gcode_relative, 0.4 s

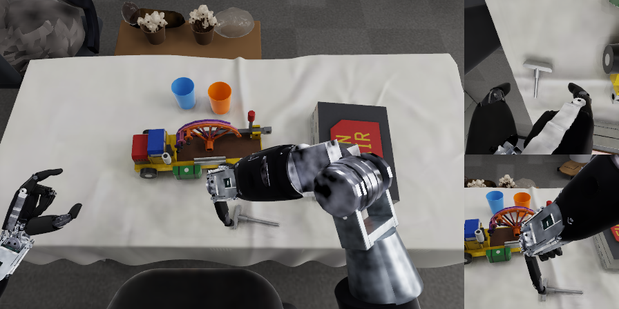R 313 -31 71, -22 -30 -93, 97 -13 -19, 87, tips 30 -17 145, 19 91 141, 2 26 75, -14 30 76, -32 34 79. L 313 307 171, 45 -88 12, 80 46 39, 69, tips -16 3 143, -7 93 137, 6 33 70, 22 35 69, 39 39 69. Camera 112 -23 772, 42 0 -91, -1 -100 0

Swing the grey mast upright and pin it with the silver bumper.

T1 G91 G1 X-5.4 Y2.8 Z-13.1 A-3.1 B-4.0 C-1.7 S84.4
T2 G91 G1 X0.0 Y0.0 Z0.0 A0.0 B0.0 C0.0 S75.3
